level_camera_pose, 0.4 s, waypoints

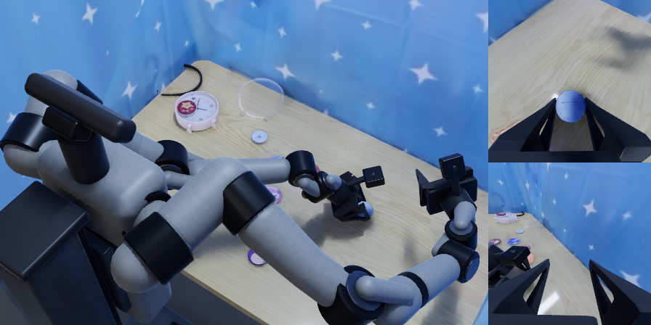R 408 973 755, -17 21 96, 96 -21 21, 66. L 286 1146 770, 68 74 4, 7 -1 -100, 48. Camera 1177, 0 78 62, 100 0 0
R602743439483521596596479521066 L572786443568574504507499400048

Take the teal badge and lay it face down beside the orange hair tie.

R602743439483521596596479521067 L572787443568574504507499400004
